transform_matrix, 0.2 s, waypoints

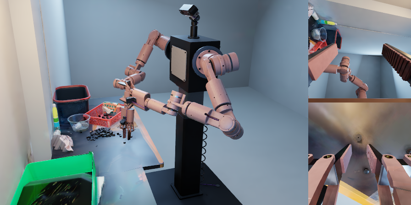R 398 -58 34, 8 5 -100, 57 -82 0, 30. L 472 175 414, 50 -86 8, 8 14 99, 80. Base. Camera 732 1532 852, -29 -89 -34, -95 31 0
right matrix: 0.819 0.569 0.080 0.398 0.566 -0.823 0.054 -0.058 0.096 0.001 -0.995 0.034; gripper: 0.030
left matrix: 0.862 0.079 0.501 0.472 0.487 0.142 -0.862 0.175 -0.139 0.987 0.083 0.414; gripper: 0.080
base: 0.000 0.000 0.000

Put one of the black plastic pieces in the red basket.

right matrix: 0.819 0.569 0.080 0.400 0.566 -0.823 0.054 -0.056 0.096 0.001 -0.995 0.033
left matrix: 0.862 0.079 0.501 0.472 0.487 0.142 -0.862 0.175 -0.139 0.987 0.084 0.414; gripper: 0.081
